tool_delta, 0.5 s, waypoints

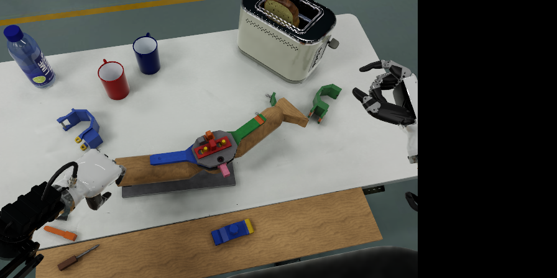R 258 488 369, -87 -45 23, 39 -32 86, 32, tips -59 123 176, -65 178 194, -64 126 142, -82 132 131, -102 138 120. L -210 739 263, 18 98 -3, 50 -6 86, 23, tips 20 125 183, 21 186 193, 28 136 142, 50 141 136, 71 145 129. Camera 867, 0 89 46, 100 0 0

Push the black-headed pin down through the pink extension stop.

R500500500500500500504t500501500i500500500 L626395548496491453499t500500500i500499500m500500500r500500500
